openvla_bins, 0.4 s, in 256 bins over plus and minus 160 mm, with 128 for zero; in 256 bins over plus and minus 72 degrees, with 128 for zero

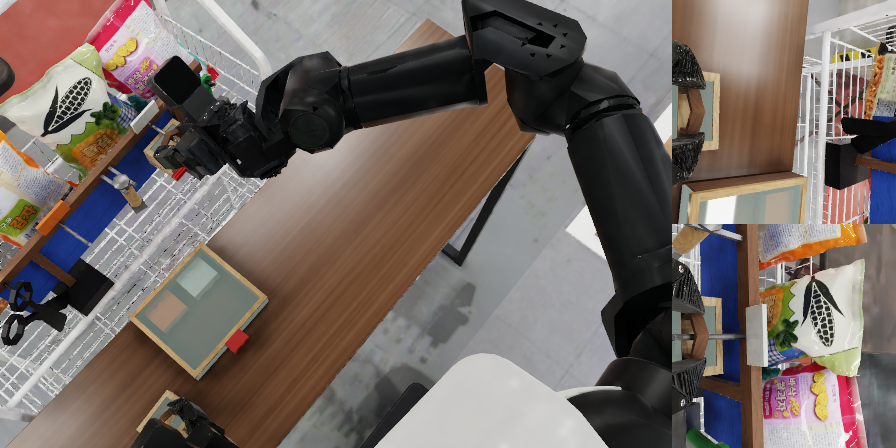R -255 -129 967, -60 -11 79, 56 -77 32, 37. L -260 295 944, -58 -12 80, 57 -77 30, 36. Camera 1054, 0 -38 -93

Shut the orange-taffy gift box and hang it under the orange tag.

128 128 128 128 128 128 0 124 133 127 128 130 133 0
